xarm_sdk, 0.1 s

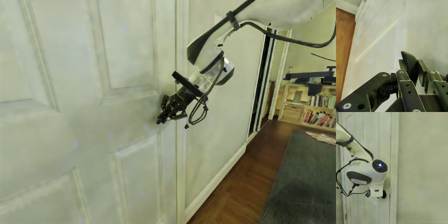R 798 132 138, 40 63 -66, 86 -1 51, 21. Camera 415 517 343, 64 -70 -31, -75 -67 -3
arm.set_servo_cartesian([797.7, 131.9, 137.6, 142.5, -33.2, 112.4])
arm.set_gripper_position(206)

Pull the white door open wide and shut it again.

arm.set_servo_cartesian([798.4, 130.5, 146.7, 140.6, -33.3, 110.5])
arm.set_gripper_position(443)
